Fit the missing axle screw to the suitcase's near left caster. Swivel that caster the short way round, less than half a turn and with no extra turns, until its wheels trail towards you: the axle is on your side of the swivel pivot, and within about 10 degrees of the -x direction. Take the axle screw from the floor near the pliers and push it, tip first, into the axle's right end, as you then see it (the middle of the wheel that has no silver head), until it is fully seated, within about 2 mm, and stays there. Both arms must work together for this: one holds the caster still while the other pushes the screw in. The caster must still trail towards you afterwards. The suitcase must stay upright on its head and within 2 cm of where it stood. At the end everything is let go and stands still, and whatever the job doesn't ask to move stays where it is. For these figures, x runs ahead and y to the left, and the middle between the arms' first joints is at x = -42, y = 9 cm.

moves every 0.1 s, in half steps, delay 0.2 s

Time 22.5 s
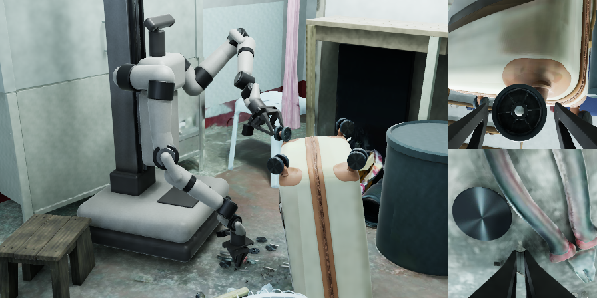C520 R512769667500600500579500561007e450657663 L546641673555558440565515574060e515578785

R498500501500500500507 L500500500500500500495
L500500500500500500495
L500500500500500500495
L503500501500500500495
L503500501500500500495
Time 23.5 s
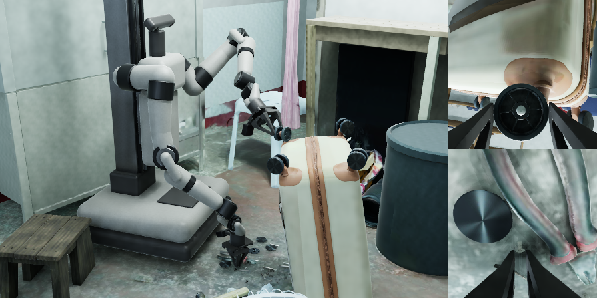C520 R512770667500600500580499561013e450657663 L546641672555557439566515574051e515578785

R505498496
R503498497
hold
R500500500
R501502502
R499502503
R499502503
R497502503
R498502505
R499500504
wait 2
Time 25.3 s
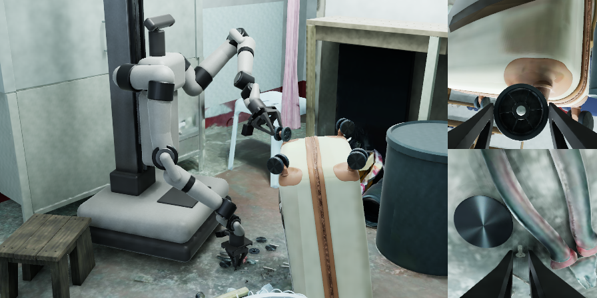C520 R511770668500600500580500561014e450658663 L546641672555557439566515574051e515578785

R502500499
R504498499
R504498499
hold
hold
hold
R504498499
R503498497
R503500497
R503500497
hold
hold
hold
R504498499
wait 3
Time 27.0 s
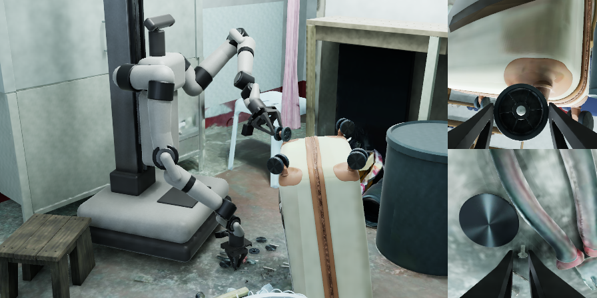C520 R511770667499600499579501561014e450657663 L546641672555557439566515574051e515578785

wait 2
R500500500499500498495
R500500500499500498495
R498500501499500498495
R498502501500502500495
R498502501500502500495
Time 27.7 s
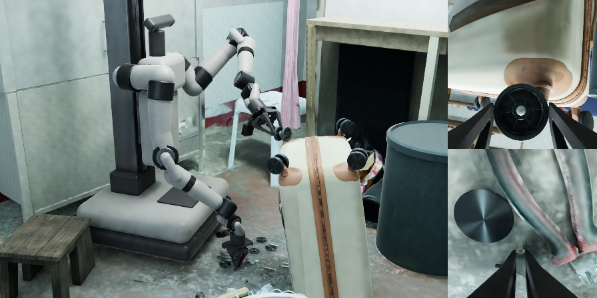C520 R512770667501600499579500561008e450657663 L546641672555557439566515574051e515578785

R496502501500500500495
R498500501500500500495
R498500501500500500507
hold
hold
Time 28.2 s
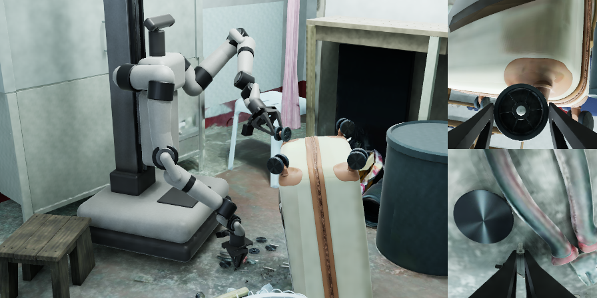C520 R512770667501600499580500560007e450658663 L546641672555557439566515574051e515578785

hold
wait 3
R500494500
R500484500
R499476498
R496474495
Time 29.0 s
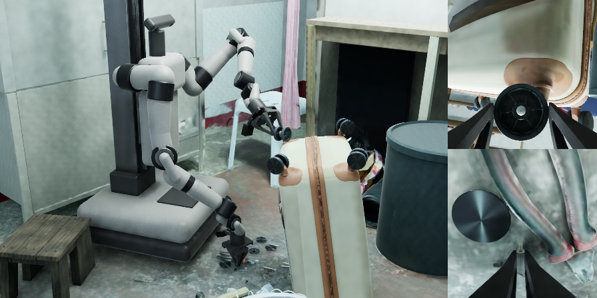C520 R513769668502600500580499561007e448658663 L546641672555557439566515574051e515578785

R494474494
R494474494
R494478496
R496490495
R495500498
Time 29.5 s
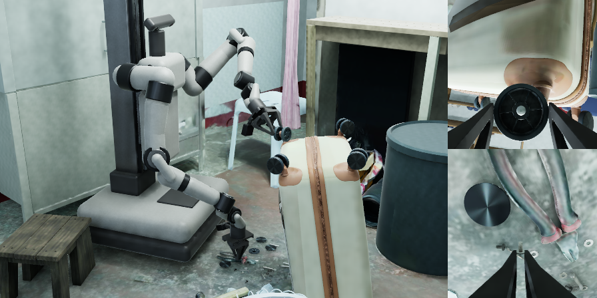C520 R513762667502600500580498560007e443658659 L546641672555557439566515574051e515578785

hold
hold
R497502497
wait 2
R499488498 L501500502503504497500
R500476500 L501502502506510494500
R502468499 L499502503506514494500
R502470499 L501500504506512494500
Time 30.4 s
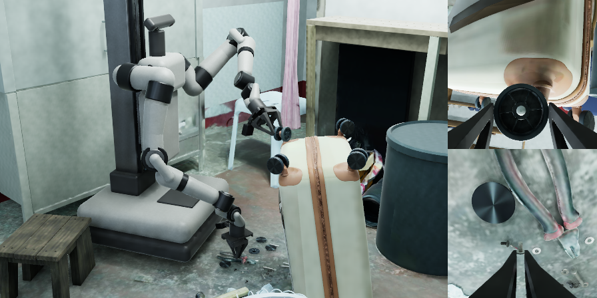C520 R512760667501600499580500561007e441657657 L546641672554557439567513573051e515577785

R497472499 L501500502507512495500
R498484501 L501500502503508497500
R498482501500502500500 L501500502503506497500
R500476500 L501500502503508497500
R502470499500504500500 L501502502505508496500
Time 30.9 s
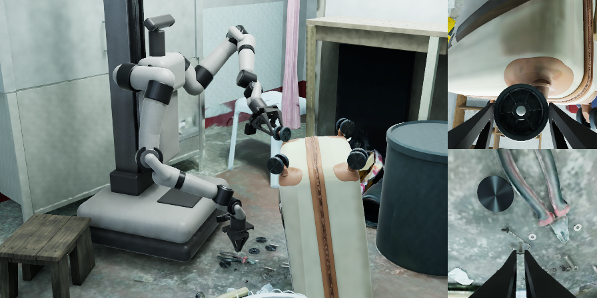C520 R512753667501600499580499560007e437656654 L546641673551558436574507566051e514575785

R502470499 L501500504505508496500
R500470500500504500500 L501500502504508494500
R499470498500506500500 L501500502505508496500
R501470497 L501500502505508496500
R499478498502504499500 L501500502503508497500
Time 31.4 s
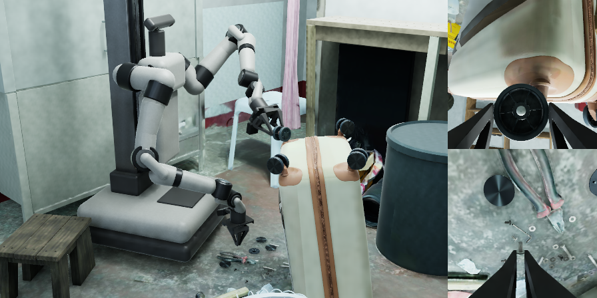C520 R512746667501600499582500558007e434655652 L546641673549558435579503561051e514574785

R502476493 L501500502503508497500e500508506
R502472493499506498500 L501500502502508495500e501508508
R504468492499506498500 L501500502502508495500
R502470495501506497500 L499502503503508497500
R502470493501506497500 L499500503505508496500
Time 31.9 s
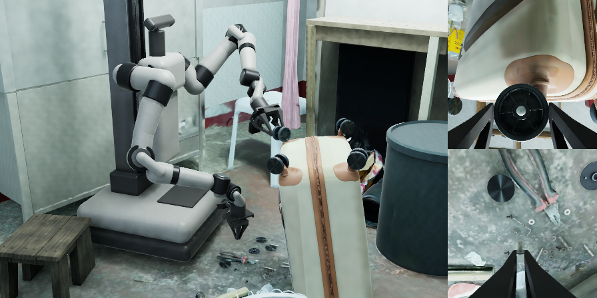C520 R512740667501600500583499555007e431654649 L546641674546559433583497555051e513574786

R502470493499506498500 L501500502505510496500
R502468495499506498500 L501502502504510494500
R502476495 L499500503503506497500
R502476495502504499500 L499500503503506497500
R502472495502506499500 L501500502502508495500e500508506
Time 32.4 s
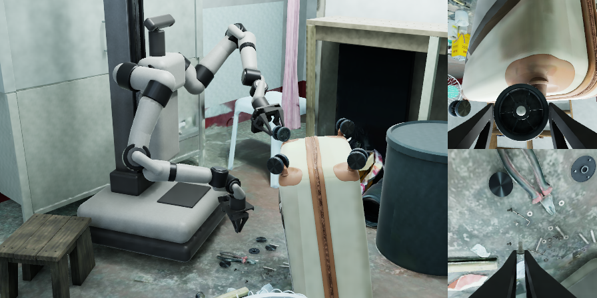C520 R513732666503600500586498551007e428652647 L546641674543559432587493549051e513573786

R506466494499506498500 L499502503504510494500e500508506
R504468494499504498500 L499502503503508497500
R502470495501504497500 L498500501503508497500
R502470493501506497500 L498500501503510497500
R502468493 L499500503504510494500
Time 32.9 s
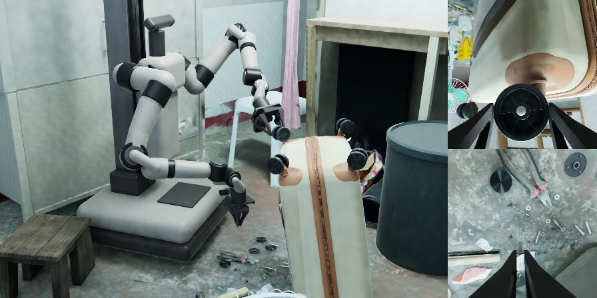C520 R513726666503600501587497548007e426651645 L547641675541559430589488543051e513574786

R502474495e501480480 L499500503503508497500
R504474494499504498500e503478480 L499502503503506497500
R506468494 L499502503502508495500
R509464495501504496500 L499502503504510494500
R507466495501504497500 L499500503504510494500
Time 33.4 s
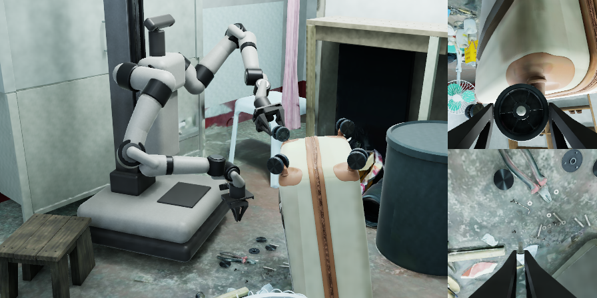C520 R512720665503600501589497545007e425647642 L547641675539559429592484537051e513573787

R505466492499506498500 L499500503504508494500e501508504
R504466494e504472477 L499502503502508495500e501508504
R506466494499504498500e508466474 L499502503503508497500
R507470491 L496502501502508499500
R511468494501504496500 L498502501503508497500
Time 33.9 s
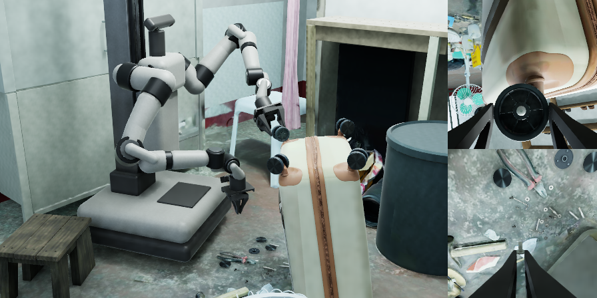C520 R512712664503600501591496541007e424644639 L547641675536559428593478529051e513573787

R506468498 L498502501502508495500
R505466496501504497500e505468479 L498500501502510495500
R504466494499504498500e508462476 L499500503502510495500
R508464493499504496500 L499500503502510495500
R511462494501504496500 L499500503502508495500
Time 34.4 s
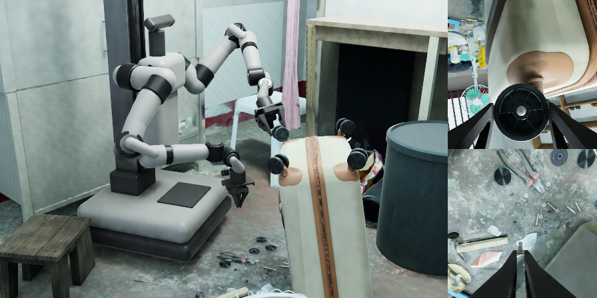C520 R512706664504600501592496538007e425638635 L547641676533559426594474522051e513573787

R507466495501504497500 L498500501503508497500
R508472493e510462479 L496502501501508497500
R509470495499504496500e511454477 L496502501501508497500e502510506
R511464494500504494500 L499502503501508496500
R511462490500504494500 L499504503502508495500
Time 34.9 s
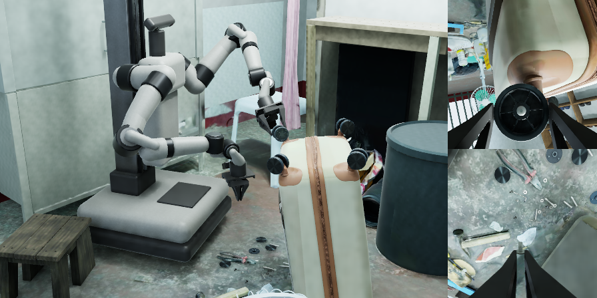C520 R513699663504600502593495535007e426632631 L547641676531559425594470515051e513573787

R509462497501502496500 L496502499503510497500
R509464495501504496500e507458485 L496500501501510497500
R509464495500504494500e508452482 L498500501501510496500
R510462492500504494500 L496502501502510495500
R511468494 L496502501501508497500
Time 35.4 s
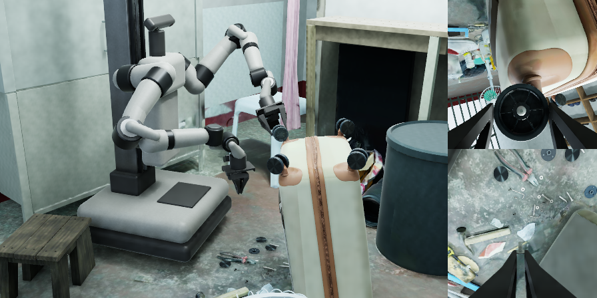C520 R513692662506600502595493532007e427624627 L548641677528558424594466507051e513574788

R508470497501502496500 L496502501501508497500
R509466495501504496500e505458490 L496502501501508496500
R509462497501504496500e507450489 L496502501501510496500
R512460493500504494500 L496502501501510496500
R512462491500504494500 L496502501501510497500
